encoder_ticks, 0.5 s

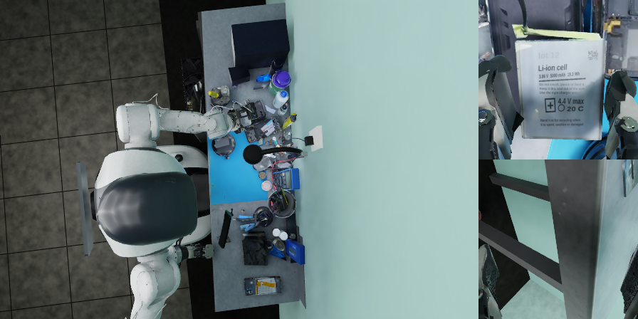R joints 51 32 -139 -116 -149 31 57, 118 -258 -16, 79 -2 -61, 61 -11 79, 100. L joints 100 -75 -84 -122 87 22 -74, 346 299 53, 48 19 -86, 19 -98 -11, 68. Camera 276 14 1510, 3 8 -100, 99 -12 2
2634,2407,462,725,357,2402,2692,100,3184,1192,1097,662,3042,2302,1202,68

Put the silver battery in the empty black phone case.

2643,2468,463,765,270,2348,2673,100,3142,1197,1070,716,3017,2289,1206,50
